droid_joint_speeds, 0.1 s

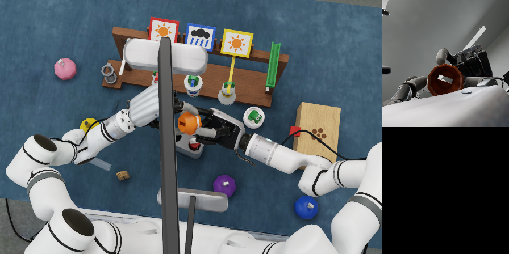R joints 48 -83 6 -94 -108 48 120, 293 27 283, -9 72 69, 61 59 -54, 63, tips -4 83 138, -14 136 153, -14 79 81, -30 80 71, -46 83 61. L joints -42 -104 -3 -52 113 105 -33, 295 37 285, -32 -94 -15, 48 -29 83, 53, tips 2 83 132, 19 131 150, 18 80 81, 34 81 71, 54 79 71. Camera -4 -1 1354, 26 3 -97, 11 -99 0

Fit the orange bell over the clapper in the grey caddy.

[-0.10, -0.12, -0.29, 0.56, -0.42, 0.45, 0.45, 0.29, 0.000, 0.000, 0.000, 0.000, 0.000, 0.000, 0.000, 0.000, 0.000, 0.000, 0.000, 0.000, 0.000, 0.000, 0.000, 0.07, 0.45, 0.18, -0.91, -0.05, -0.55, 0.49, 0.93, 0.000, 0.000, 0.000, 0.000, 0.000, 0.000, 0.000, 0.000, 0.000, 0.000, 0.000, 0.000, 0.000, 0.000, 0.000]
